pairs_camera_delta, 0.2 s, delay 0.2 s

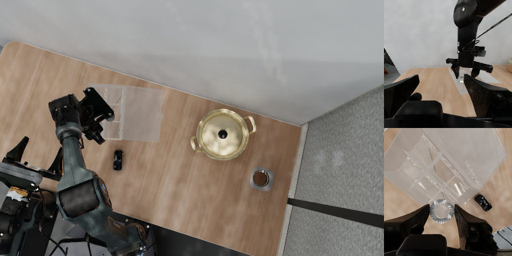R -318 -8 1069, 1 17 99, 66 74 -14, 53. L -429 53 965, 27 -90 34, 96 29 0, 100. Camera 1121, 0 -15 -99

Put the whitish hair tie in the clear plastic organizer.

R: position x=+1 y=+3 z=+7 rotation rx=+0.1 ry=-0.1 rz=+0.3 grip=-5
